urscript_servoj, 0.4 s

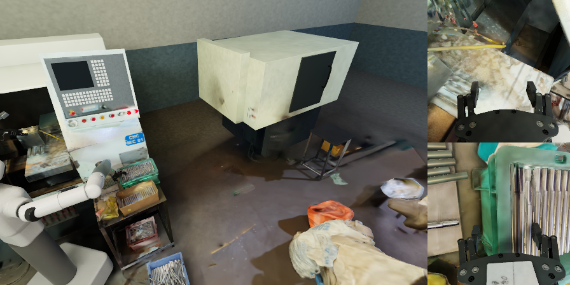R joints 92 48 -110 -84 68 49 1, 579 -269 130, 51 0 -86, 65 -65 38, 70. L joints -1 111 -33 -103 -131 60 15, 462 329 538, 78 -21 -58, -26 -96 0, 68. Camera -393 -1307 1383, 77 21 -60, 26 -97 0
servoj([1.6099, 0.8308, -1.9181, -1.4741, 1.1812, 0.8549, 0.0217]) # right
rq_move(0) # right
servoj([-0.0134, 1.9435, -0.5680, -1.7900, -2.2879, 1.0487, 0.2655]) # left
rq_move(5) # left

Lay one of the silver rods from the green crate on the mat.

servoj([1.6449, 0.9075, -1.9370, -1.5217, 1.1686, 0.8619, 0.0953]) # right
rq_move(2) # right
